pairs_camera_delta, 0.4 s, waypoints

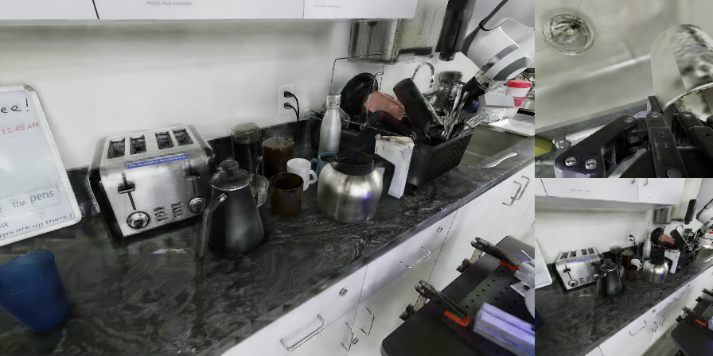R 717 -257 1043, -23 47 85, -96 2 -27, 9. Camera 583, -3 -87 -50

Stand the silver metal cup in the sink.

position x=+15 y=+92 z=+107 rotation rx=-0.7 ry=-11.9 rz=-7.3 grip=-8
